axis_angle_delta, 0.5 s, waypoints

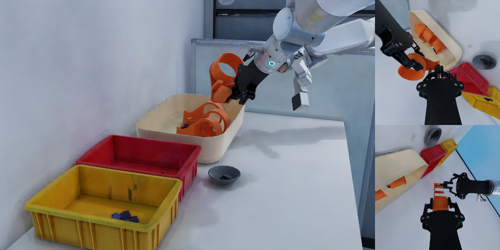R 535 -177 211, 63 76 -18, -54 58 61, 48. L 532 -113 189, 56 -48 -68, -29 66 -70, 9. Camera 339 814 453, 30 -89 -35, -95 -32 0

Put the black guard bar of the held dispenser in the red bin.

right position: 0.0 0.0 0.0; rotation: 0.26 0.00 0.97 0.2; gripper: 0.4
left position: -1.0 0.7 1.0; rotation: 0.94 0.29 -0.19 0.5; gripper: 0.0
